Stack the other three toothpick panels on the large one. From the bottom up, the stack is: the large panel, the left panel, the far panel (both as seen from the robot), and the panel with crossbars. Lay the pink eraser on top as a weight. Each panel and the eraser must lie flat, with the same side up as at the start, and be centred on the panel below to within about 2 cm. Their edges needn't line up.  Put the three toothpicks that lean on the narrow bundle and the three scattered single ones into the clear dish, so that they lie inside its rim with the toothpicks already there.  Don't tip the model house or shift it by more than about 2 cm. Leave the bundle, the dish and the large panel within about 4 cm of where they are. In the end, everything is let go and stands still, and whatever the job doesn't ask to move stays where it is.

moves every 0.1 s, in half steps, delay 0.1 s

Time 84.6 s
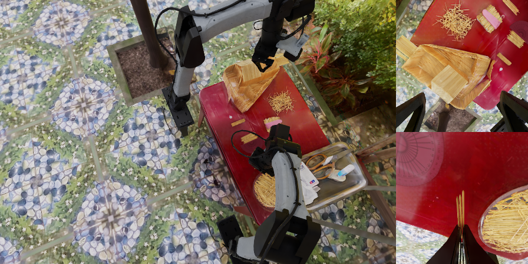C576 R563712264495599490578498437006 L563664359521597488454498411088

R541504402504526500500
R529504432505516498500
R515512467508506497500
R507524481506500496500
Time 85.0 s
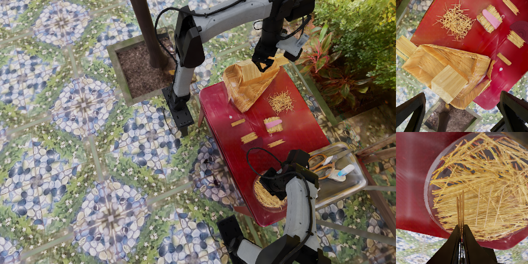C576 R569714250493599490568498427006 L563664359521597488454498411088

R504524491506498496500
R505520498506498496500
R504512500506500496500
R504506500
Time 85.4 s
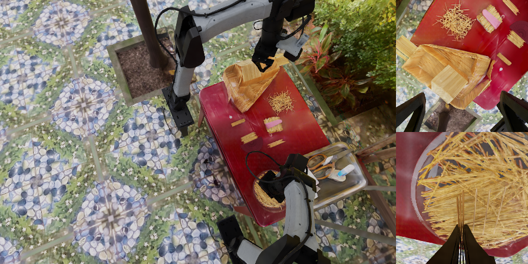C576 R569717250494599492569499428006 L563664359521597488454498411088

R501504496
R500502494
R500502494
R499502491
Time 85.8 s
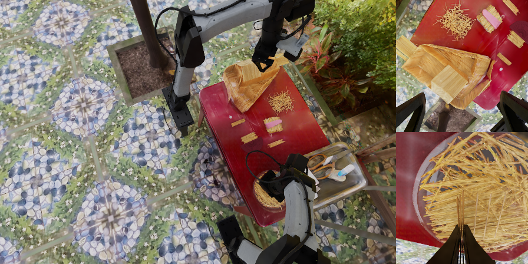C576 R570718250494600493569499428006 L563664359521597488454498411088

R500500494
R500498496
R500496500
R500496500
